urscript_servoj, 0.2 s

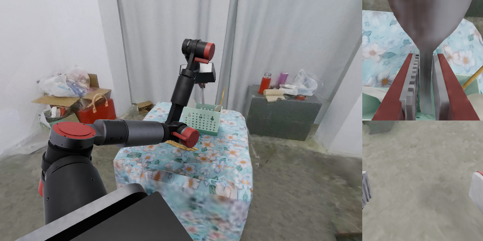R joints 112 -79 -85 -76 17 54 -9, 601 -389 -164, 72 2 -69, 0 -100 -3, 70. L joints -154 -81 83 -87 15 105 -19, 647 638 264, 63 36 -69, 60 -79 14, 9. Torso joints 132. Base. Head 53 31. Camera 76 42 551, 51 69 -51, 81 -59 1
servoj([1.9516, -1.3732, -1.4887, -1.3330, 0.2891, 0.9361, -0.1491]) # right
rq_move(0) # right
servoj([-2.6876, -1.4107, 1.4566, -1.5109, 0.2662, 1.8330, -0.3276]) # left
rq_move(222) # left
set_torso([0.132])
set_base([0.000, 0.000, 0.0000])
set_head([0.9185, 0.5362])

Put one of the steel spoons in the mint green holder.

servoj([-2.6287, -1.4096, 1.5155, -1.5253, 0.3012, 1.7658, -0.3162]) # left
rq_move(255) # left
set_base([0.000, 0.000, 0.0006])
set_head([0.9164, 0.5361])
